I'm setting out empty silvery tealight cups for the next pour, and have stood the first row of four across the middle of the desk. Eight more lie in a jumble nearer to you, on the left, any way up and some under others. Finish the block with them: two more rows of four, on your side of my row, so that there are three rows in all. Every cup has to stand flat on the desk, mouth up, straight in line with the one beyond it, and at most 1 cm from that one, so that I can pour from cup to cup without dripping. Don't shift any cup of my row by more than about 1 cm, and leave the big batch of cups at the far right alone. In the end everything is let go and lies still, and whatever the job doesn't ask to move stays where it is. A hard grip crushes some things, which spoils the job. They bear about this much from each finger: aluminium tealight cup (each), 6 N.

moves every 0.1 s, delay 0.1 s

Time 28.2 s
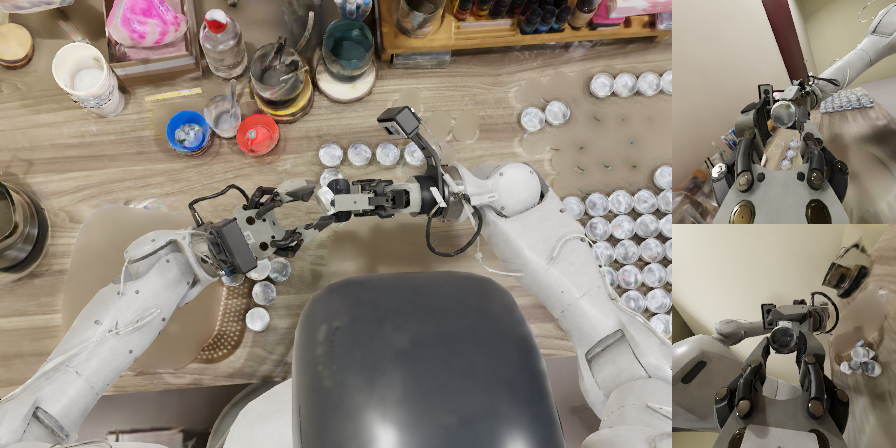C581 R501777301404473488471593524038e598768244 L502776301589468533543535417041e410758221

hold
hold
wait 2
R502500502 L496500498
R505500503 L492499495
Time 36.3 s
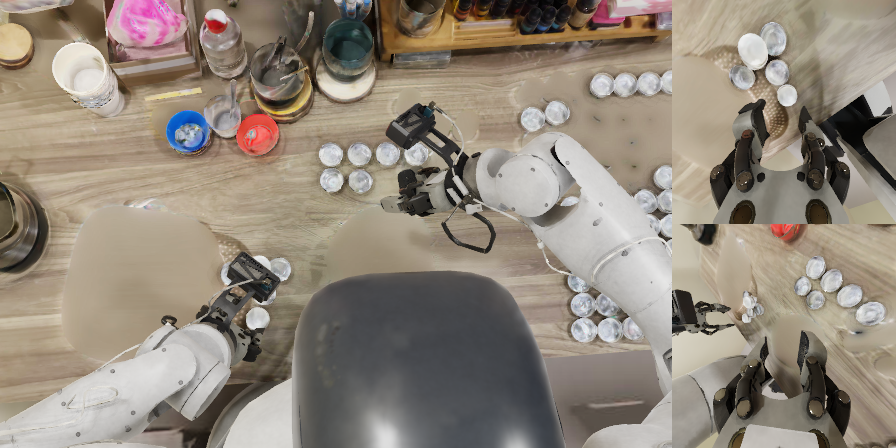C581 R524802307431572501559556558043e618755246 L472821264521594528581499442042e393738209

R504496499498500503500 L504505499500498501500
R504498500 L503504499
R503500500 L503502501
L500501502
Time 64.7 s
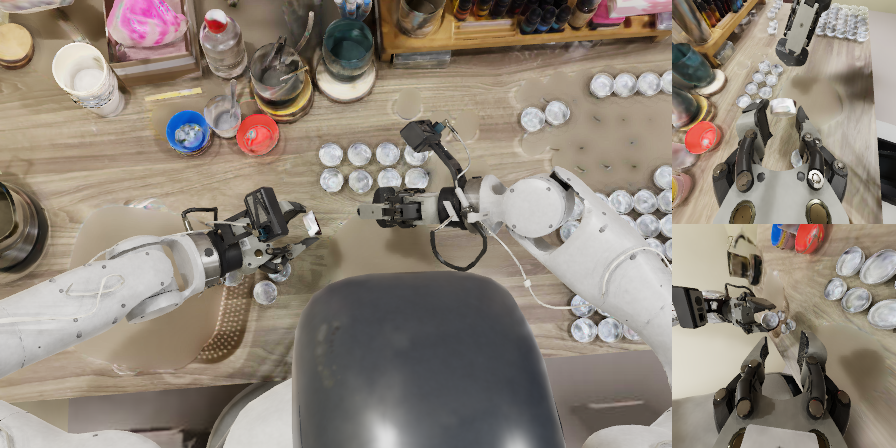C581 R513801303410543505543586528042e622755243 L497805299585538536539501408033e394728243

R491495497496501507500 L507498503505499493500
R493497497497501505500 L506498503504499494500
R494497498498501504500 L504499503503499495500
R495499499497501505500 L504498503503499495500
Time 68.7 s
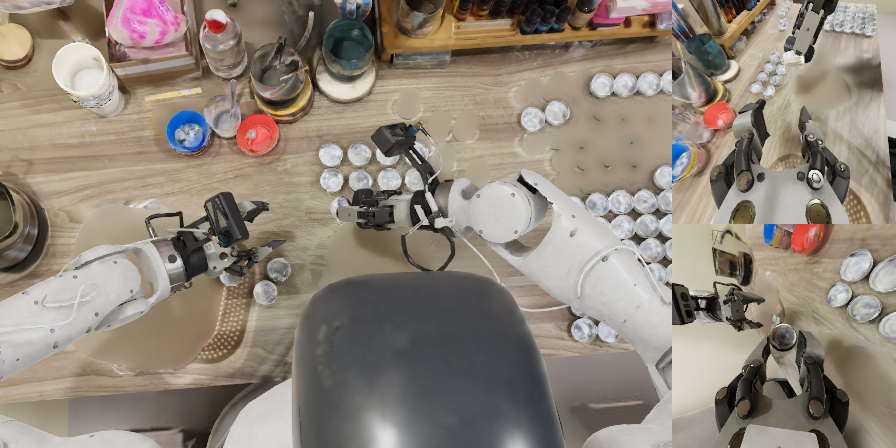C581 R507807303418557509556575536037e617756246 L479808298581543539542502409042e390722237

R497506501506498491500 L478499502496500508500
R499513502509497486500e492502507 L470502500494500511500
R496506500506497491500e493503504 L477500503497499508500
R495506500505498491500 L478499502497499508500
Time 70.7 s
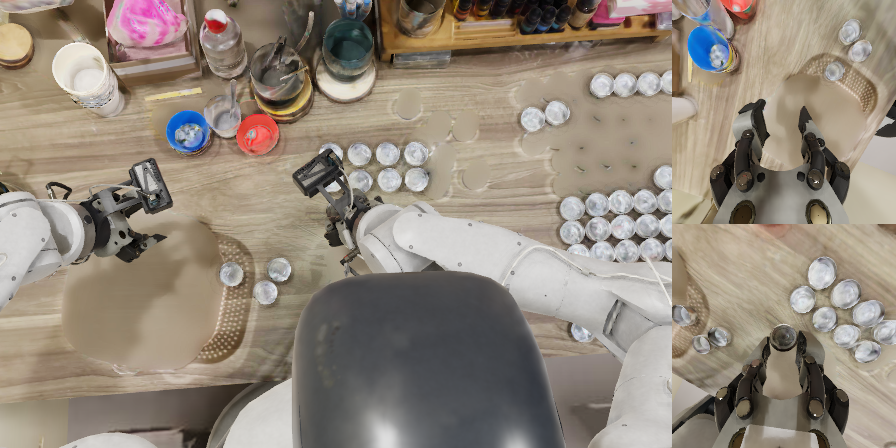C581 R506824306467589531578508562037e601755263 L438811299546586522543500410042e384709227

R498502502502499496500e492504501 L492501500498500503500
R497503501502499496500 L492500501498500503500
R498503501502499496500 L494499501498500503500
R499501501 L497499501
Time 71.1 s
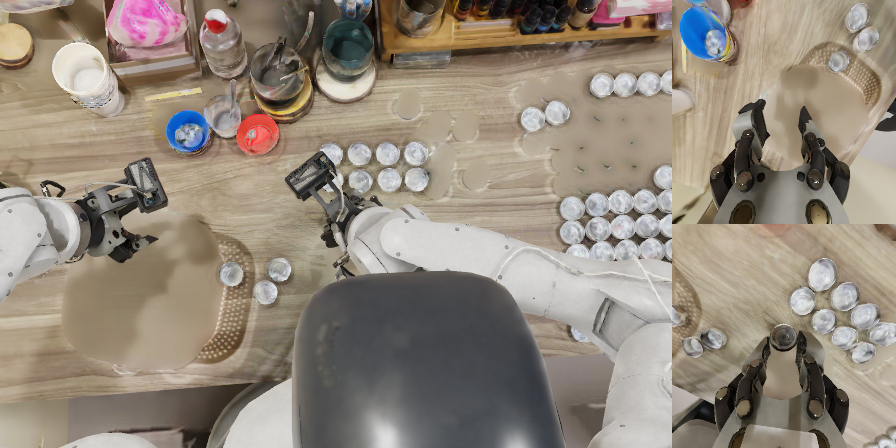C581 R505825306472590533577500563037e598755263 L434812299541589519544499410042e384709227

hold
hold
hold
R498505503
R497511505501501499500
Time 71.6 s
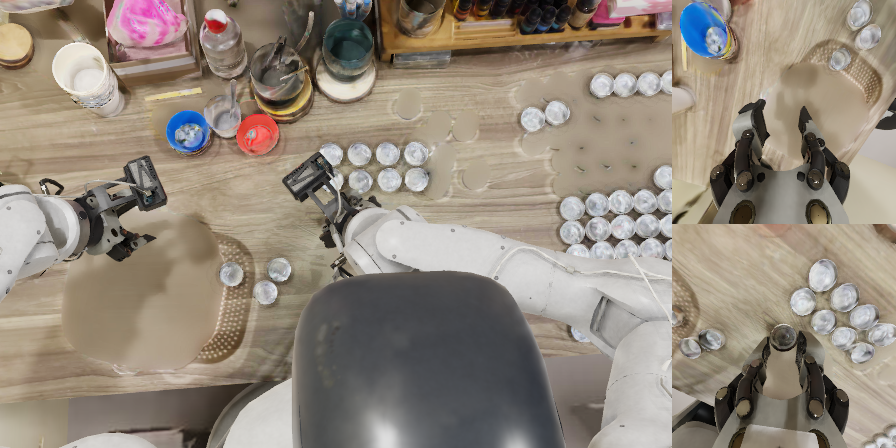C581 R505825307473590534578500563037e597756264 L434811299541589519544499410042e384709228

R496513505
R496512503
R497510503
R497508502
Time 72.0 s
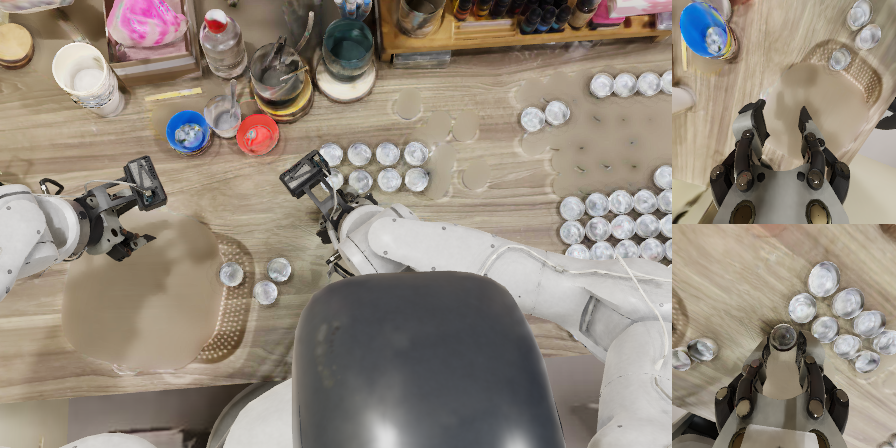C581 R504830309474590535578498563037e594757264 L434811299541589519544499410042e384708228

R497505501
R498503500
R499501500500499500507
R499500500500499500507
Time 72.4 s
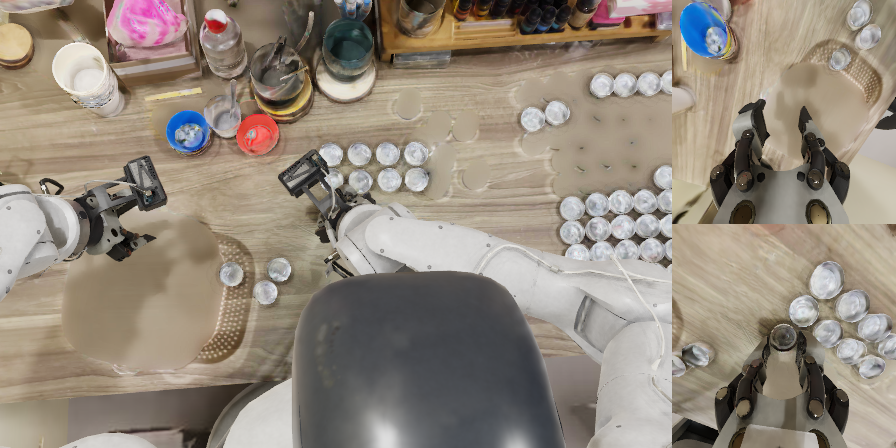C581 R504831309474590535578498563038e593757264 L434811299541589519544499410042e384708228

R499500500500500500505
hold
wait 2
R501493496
R502485492
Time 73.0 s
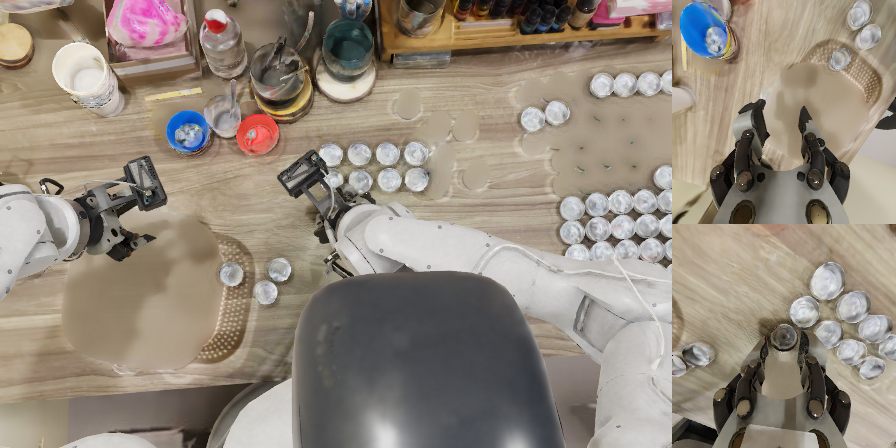C581 R504831308474590534578498563043e593757264 L434811299541589519544499410042e384708228

R492479485500495500500e503500499
R484477479500491500500e499500500
R474482475500489502500
R470487477500488501500
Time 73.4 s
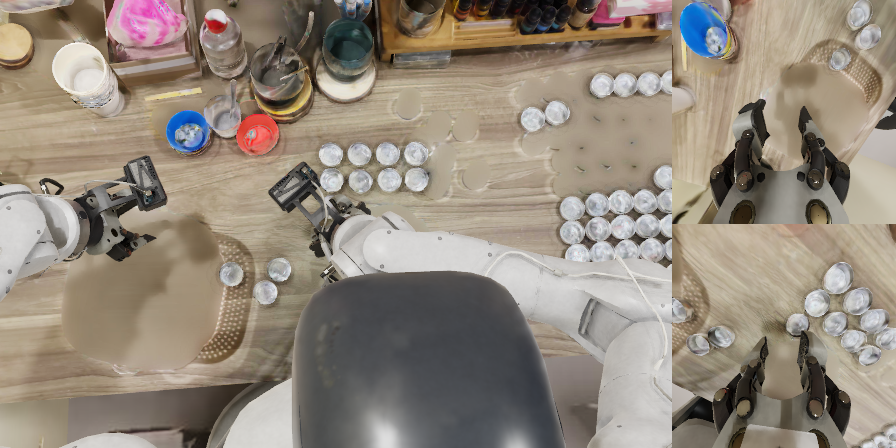C581 R499823301471590532571499570043e593757264 L434811299541589519544499410042e384708228

R472491478500489500500
R470492479501489501500
R469494478500488501500
R470495479500489501500
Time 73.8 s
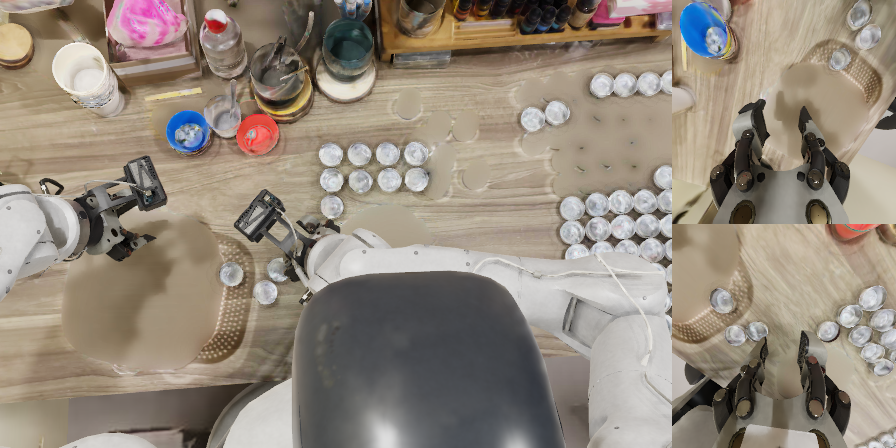C581 R487820291466590526559499581043e587757266 L434811299541589519544499410042e384708228

R471498482500490501500
R474500484500490500500
R477500487500492500500e482505497
R481500489500494500500e486505496
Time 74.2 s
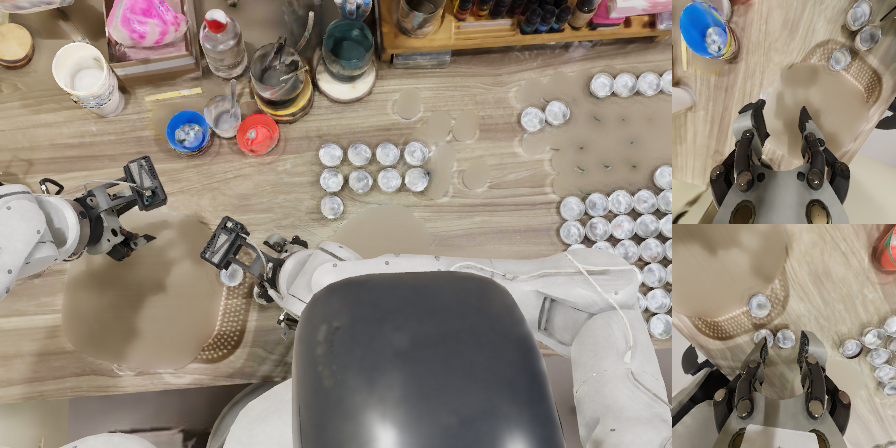C581 R477820285462590522548499588043e580757266 L434811299541589519544499410042e384708228

R486501490500496501500
R489503494500496501500
R492505497500495500500
R493505498500496500500
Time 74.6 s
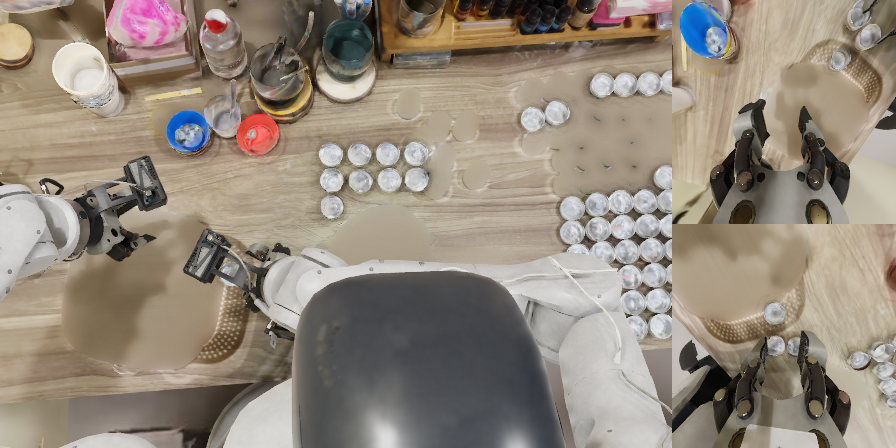C581 R472821282460590519542500591043e576758266 L434811299541589519544499410042e384708228

R493504498500497500500
R494504498500497500500
R494504498500497500500
R494504498500497500500
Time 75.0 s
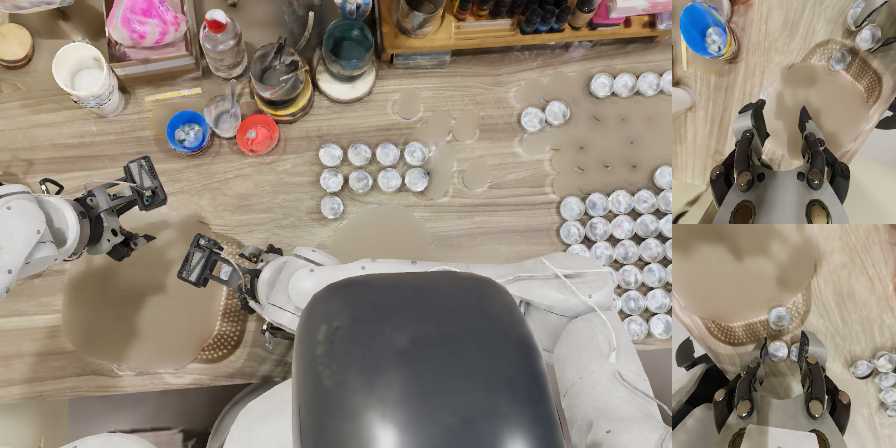C581 R470823282460590517538499592043e574758266 L434811299541589519544499410042e384708228

R496502498
R498500499
hold
hold
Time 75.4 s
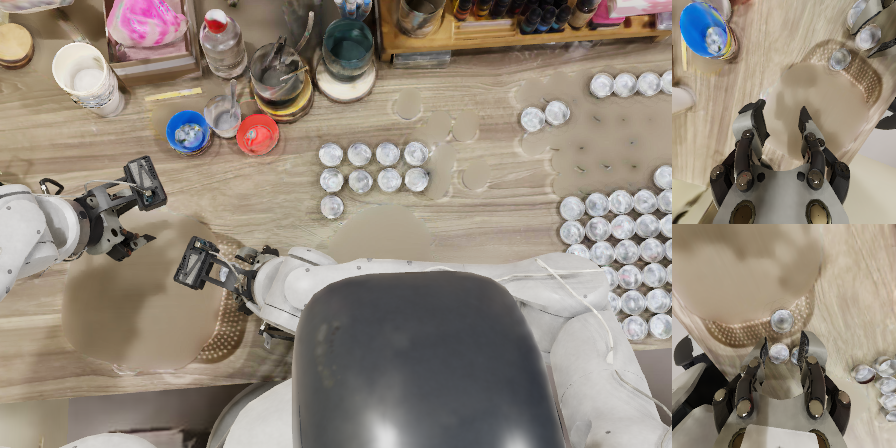C581 R469823281460590517537499593043e572758265 L434811299541589519544499410042e384708228

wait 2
R496507501
R492515502
R492517502
R492515502
R494512502
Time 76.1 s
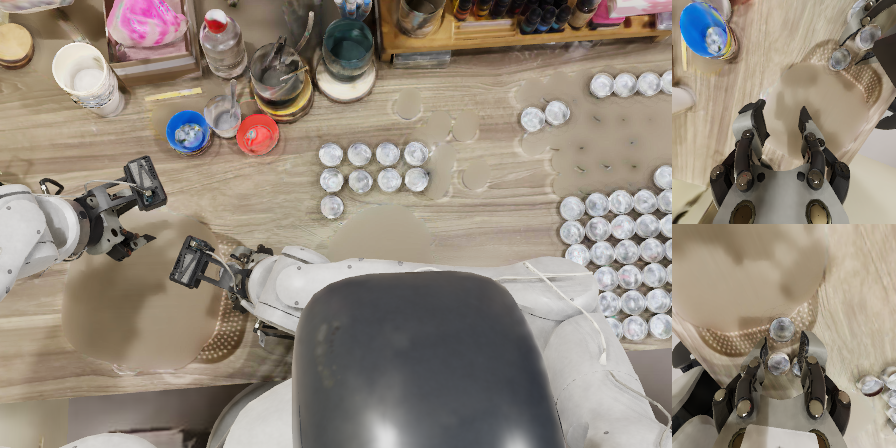C581 R466829283459590516537500593043e569759264 L434811299541589519544499410042e384708228

R496510501
R498506500
R498503500
R499502500500500500495
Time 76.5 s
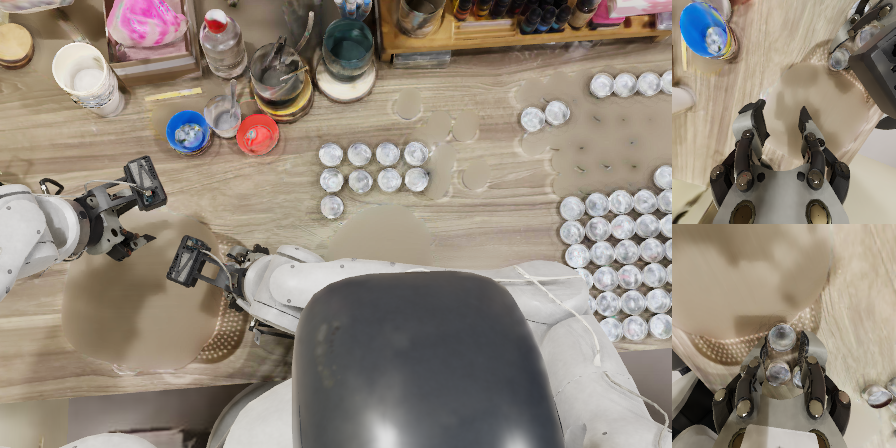C581 R465832283460590516537500593043e567760263 L434811299541589519544499410042e384708228

R499501500500500500495
R500500500500500500494
hold
hold
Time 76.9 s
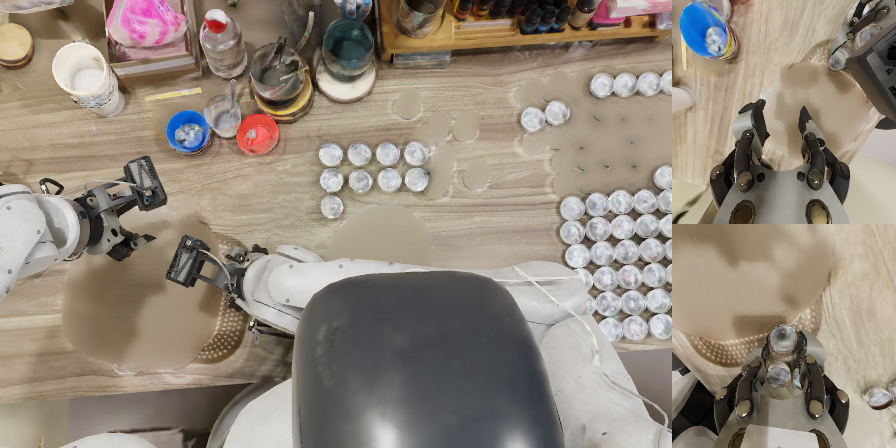C581 R465832283460590516537500593038e567760263 L434811299541589519544499410042e384708228

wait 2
R501491500
R503483501
R515478508500504501500
R527477513500507501500
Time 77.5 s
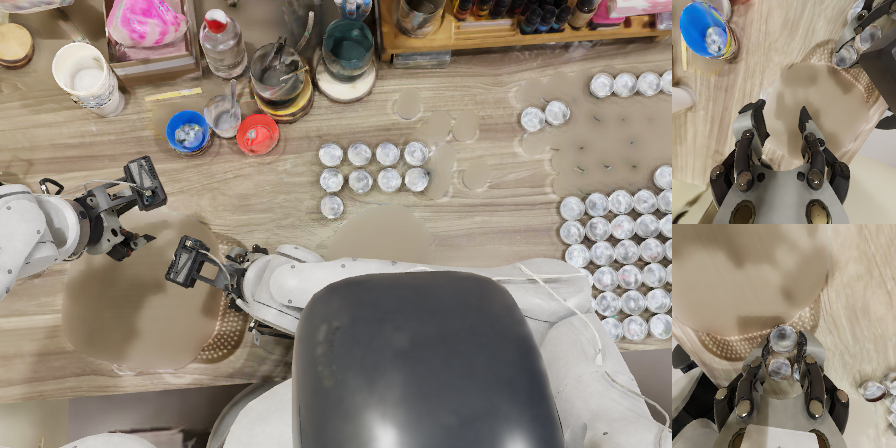C581 R467827283459590517538500592038e571759264 L434811299541589519544499410042e384708228

R534485515500509500500
R535491515501509500500e530503496
R535494514500509499500e529503494
R535496513499510500500
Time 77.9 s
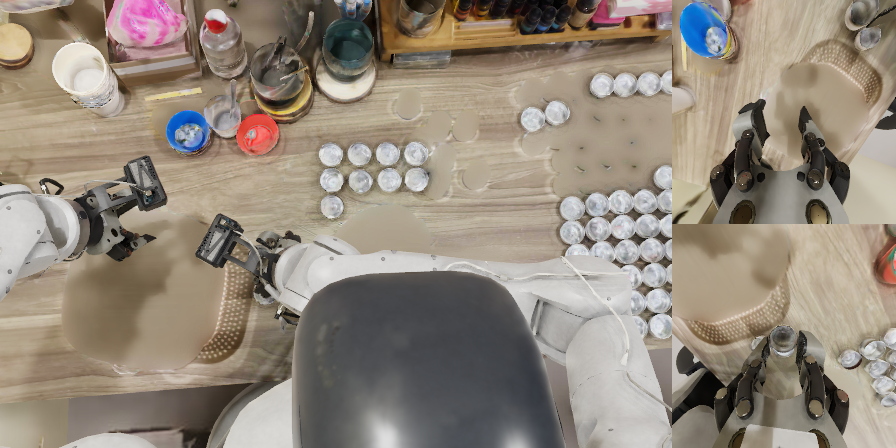C581 R480822289462590522549500587038e582759264 L434811299541589519544499410042e384708228

R535497515500509500500
R536499515500509500500
R536500515500509500500
R536501514500510500500
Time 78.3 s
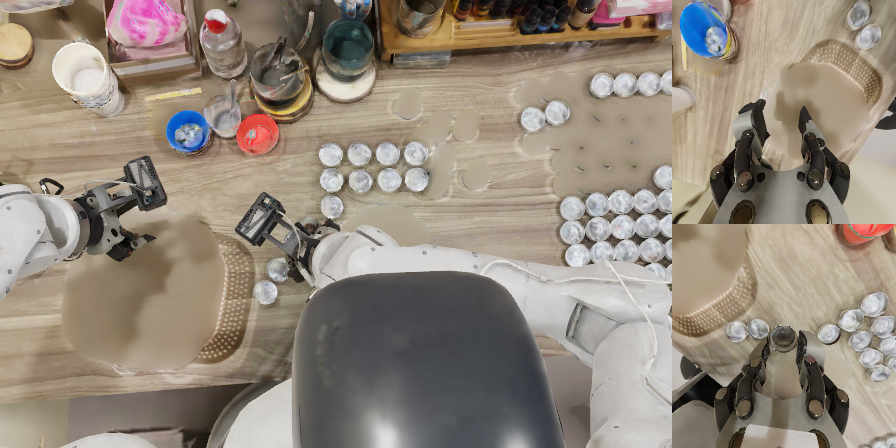C581 R494821295465590527560500580038e593758262 L434811299541589519544499410042e384708228

R536501514500510500500
R533502514500509500500
R529503513500508500500
R524503511499506500500e514502489
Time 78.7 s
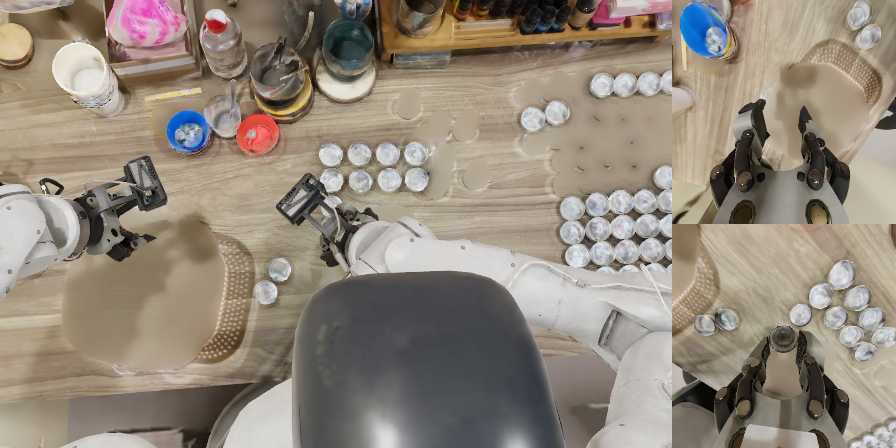C581 R506821300468590531569500572038e601758259 L434811299541589519544499410042e384708228

R520502509499505500500e510503490
R516502506500505500500
R512504505500504500500
R508505505500504500500
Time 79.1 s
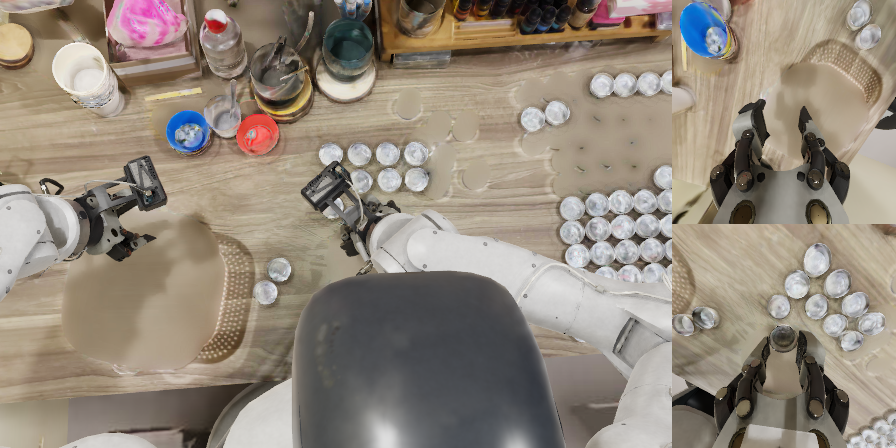C581 R513822303470590532573500568038e605758256 L434811299541589519544499410042e384708228

R507505505500503499500
R506504505500503499500
R506504505500503500500
R506504505500503500500
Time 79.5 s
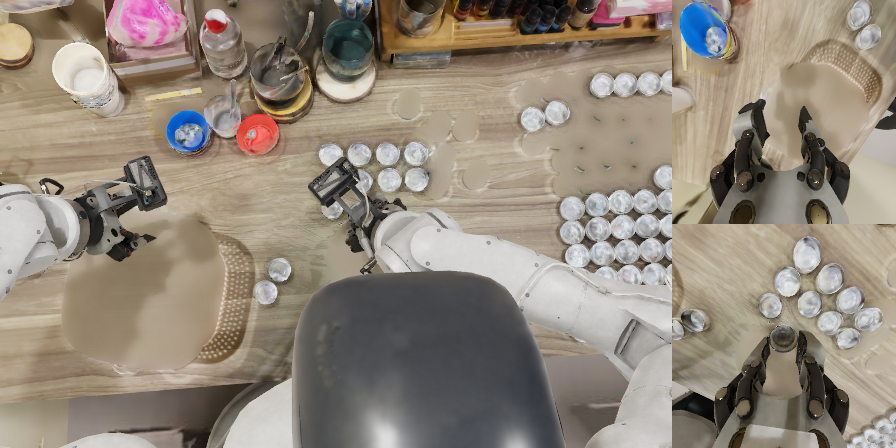C581 R515824305471590534576500565038e606758256 L434811299541589519544499410042e384708228

R506505504500503500500
R504503503
R503502501
hold
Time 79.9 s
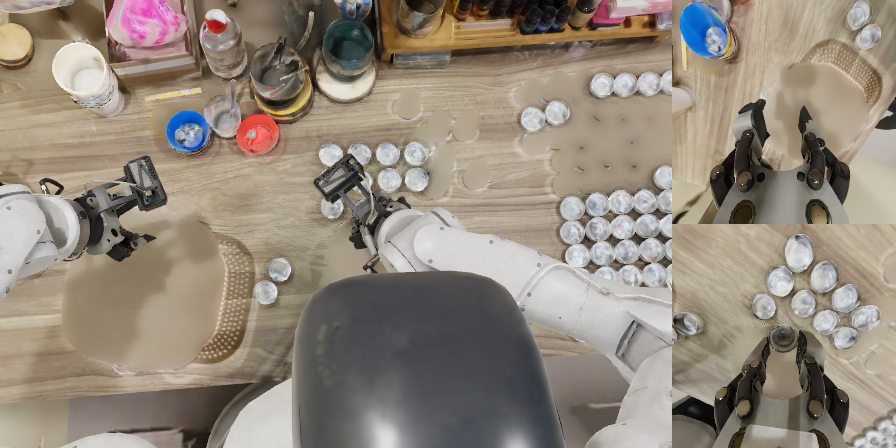C581 R516825306472590534577500564038e606759255 L434811299541589519544499410042e384708228

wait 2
R499506503
R498512505
R496514504
R496513503
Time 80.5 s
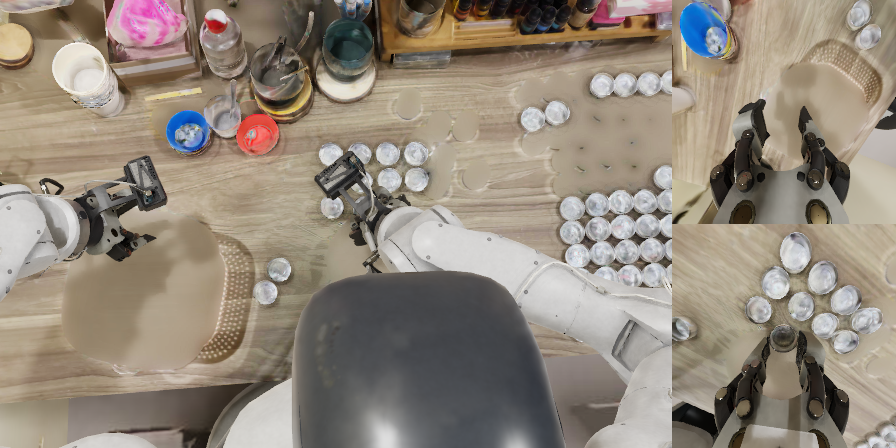C581 R516829308472590535578499563038e605759255 L434811299541589519544499410042e384708228

R496510502
R496508501
R497505500
R498504500
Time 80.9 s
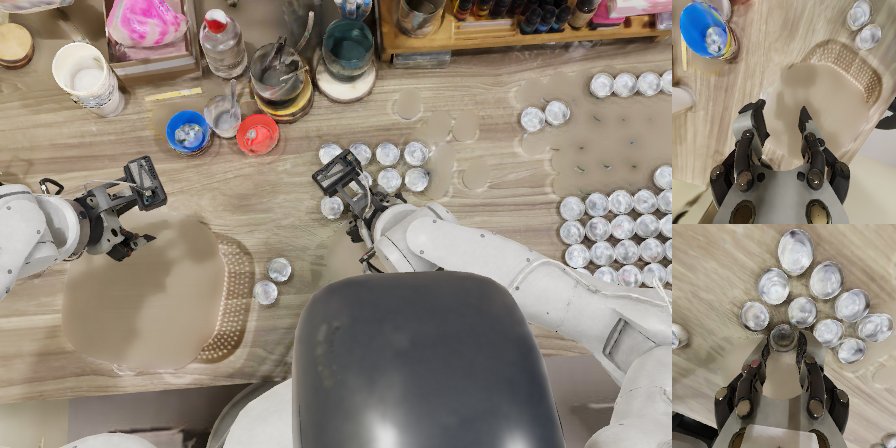C581 R515832309473590535578500563038e603760255 L434811299541589519544499410042e384708228

R498502499499500500506
R498501499499500500506
hold
hold
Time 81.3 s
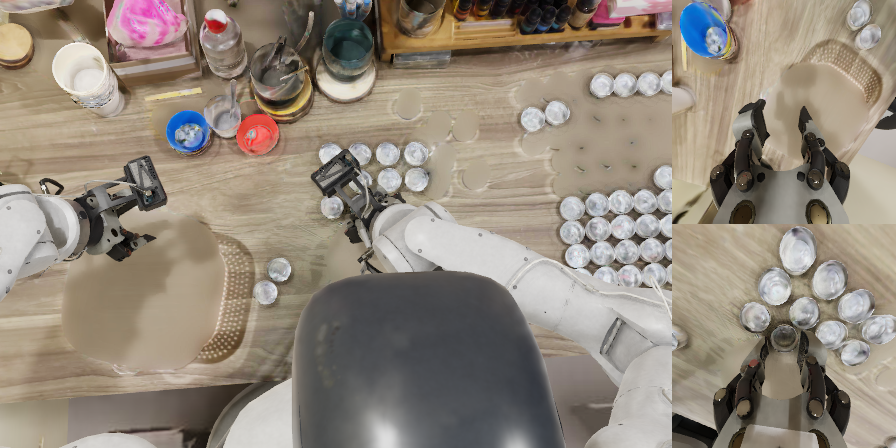C581 R515832309473590534578500563043e602760255 L434811299541589519544499410042e384708228

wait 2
R501496498
R502492497
R501487495501495500500
R500485493501490500500
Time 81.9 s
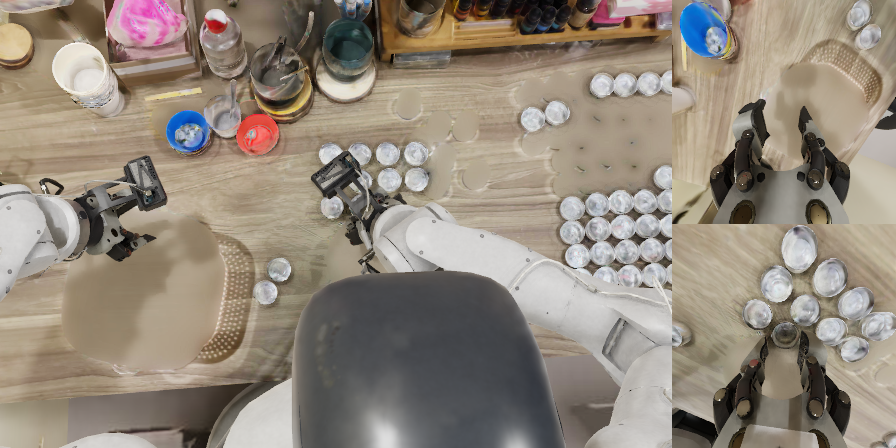C581 R515830307472590533576500565043e604759255 L434811299541589519543499410042e384708228

R496484489501485500500
R492484487500482500500
R487487486500481500500
R485489487501481500500
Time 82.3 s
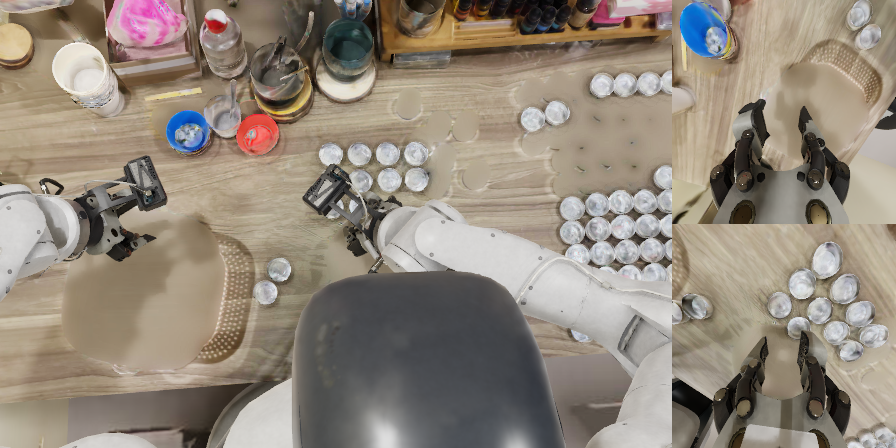C581 R511824302464590525558500581043e606757257 L434811299541589519543499410042e384708228

R483492486500481500500
R481492486500481500500e491500506
R480494487501481500500e489501506
R479495487501482500500
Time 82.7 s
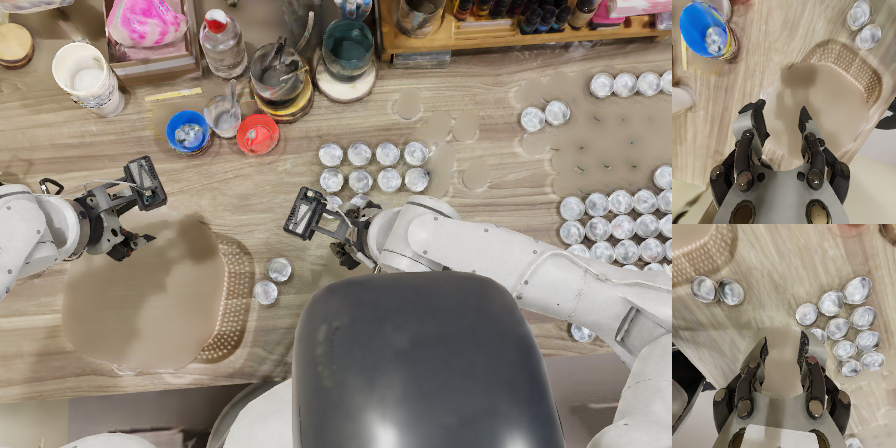C581 R504821296458590514533500594043e604755261 L434811299541589519543499410042e384708228

R480497488500481500500
R479498487500481500500
R479499489501482500500
R480500488500482500500
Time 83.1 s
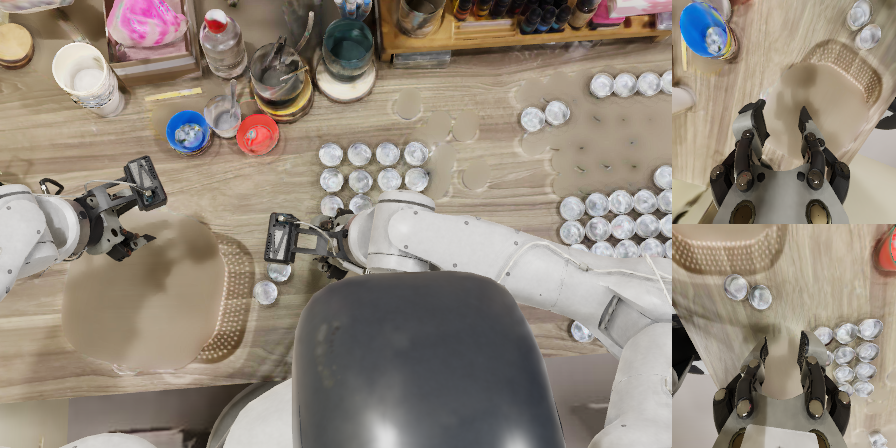C581 R496820291456590503506500600043e598754265 L434811299541589519543499410042e384708228

R487500493500489500500
R489501496501492500500
R489503494500490500500
R490503495500490500500
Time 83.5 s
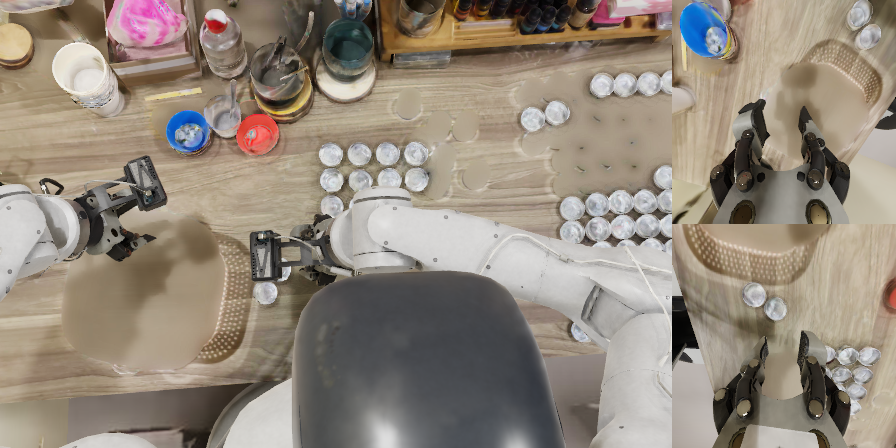C581 R491821288456590496490500599043e594753267 L434811299541589519543499410042e384708228

R492503496500493500500
R494502497500495500500
R495503498500494500500
R495505498501493500500
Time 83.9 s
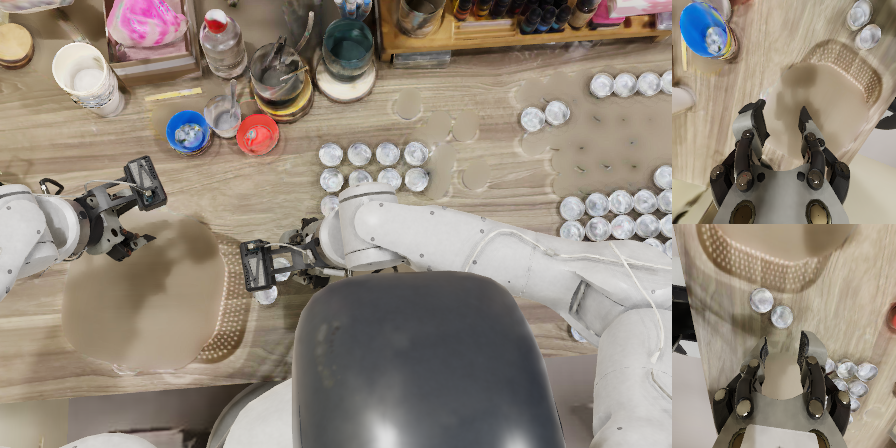C581 R489822286457590491480500598043e590753269 L434811299541589519543499410042e384708228

R496506498501493500500e493503500
R496505498500494500500
R497503499
hold
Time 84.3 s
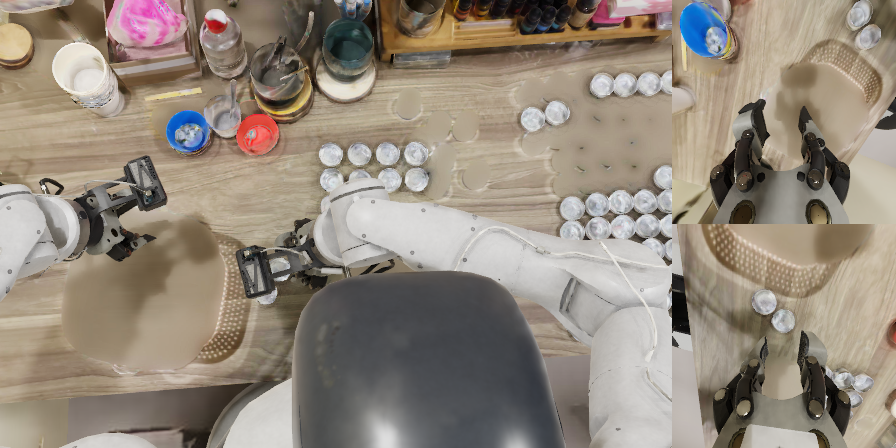C581 R487824286458590489473500596043e588753269 L434811299541589519543499410042e384708228

hold
hold
R496507499
R493514498
R492517496
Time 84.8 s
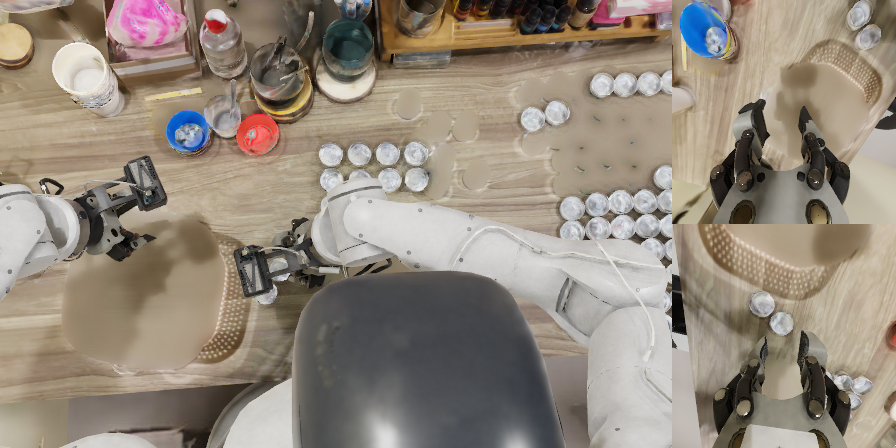C581 R486825286458590489473499596043e587754269 L434811299541589519543499410042e384708228

R492516496
R494512496
R496510497
R497506498
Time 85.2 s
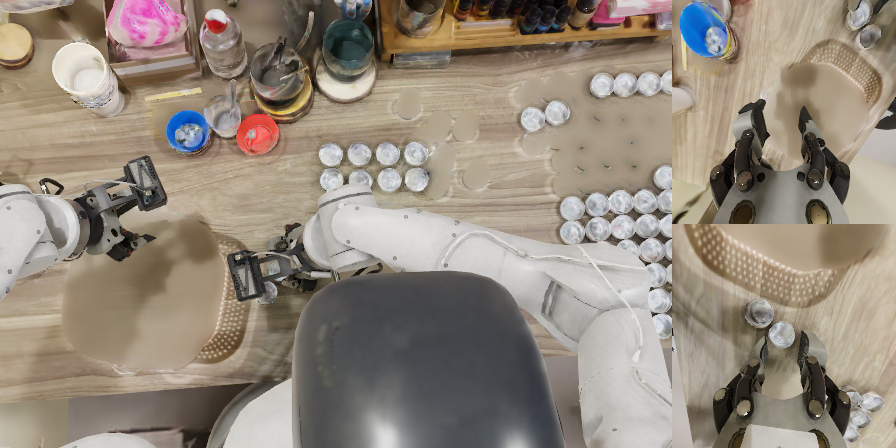C581 R483831285458590489473499596043e583756268 L434811299541589519543499410042e384708228

R499504498
R499502499500499500495
R500501499500499500495
R500500499500500500494
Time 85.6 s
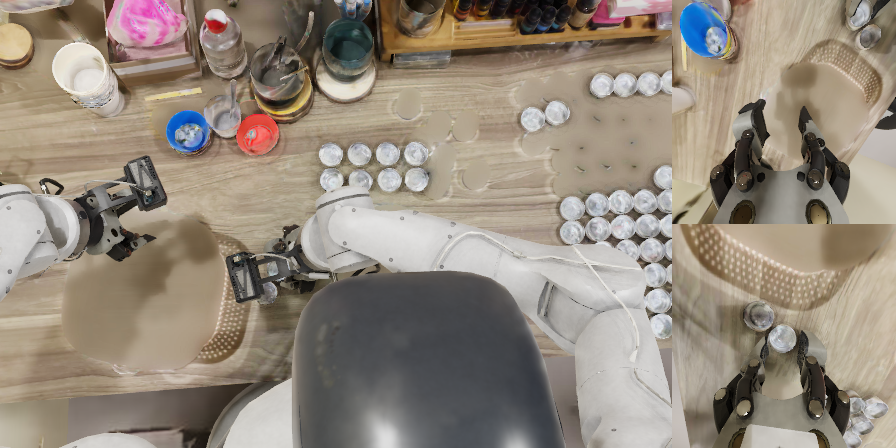C581 R483832285458590488473500596039e582756268 L434811299541589519543499410042e384708228

hold
hold
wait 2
R500495500
R501490501
